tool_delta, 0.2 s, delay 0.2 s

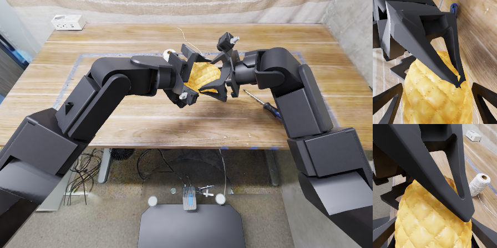R 49 332 334, -85 47 26, 26 -8 96, 74. L 37 328 333, 84 41 37, -27 89 -37, 99. Base. Camera 517, 0 87 50, 100 0 0

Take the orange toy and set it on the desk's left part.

R500500500500500500459 L500500501500500500459 B500500500
